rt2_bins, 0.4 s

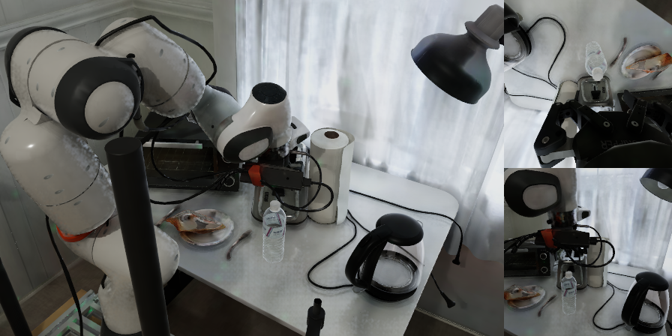R 456 -91 250, 36 11 -93, -30 95 0, 87. Camera -408 -518 923, 73 42 -54, 50 -87 0

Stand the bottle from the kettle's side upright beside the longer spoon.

1 128 128 128 128 128 128 0
